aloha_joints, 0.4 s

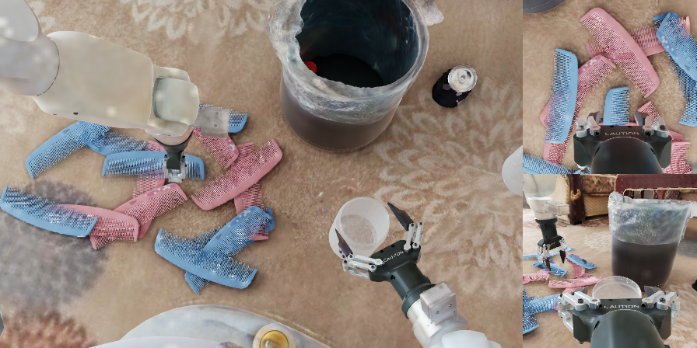R joints -70 65 5 80 7 9 -26, 402 -45 154, 58 70 -41, 77 -63 0, 100. L joints -8 -55 104 -69 -59 30 13, 390 303 42, -2 5 -100, -93 -36 0, 66. Camera 107 6 1215, 26 12 -96, 41 -91 0
[-0.147, -0.952, 1.821, -1.209, -1.024, 0.519, 0.233, 0.66, -1.221, 1.143, 0.091, 1.399, 0.124, 0.157, -0.450, 0.99]

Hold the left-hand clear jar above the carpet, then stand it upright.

[-0.147, -0.952, 1.821, -1.209, -1.024, 0.519, 0.233, 0.65, -1.164, 1.194, 0.066, 1.211, 0.104, 0.274, -0.457, 1.00]
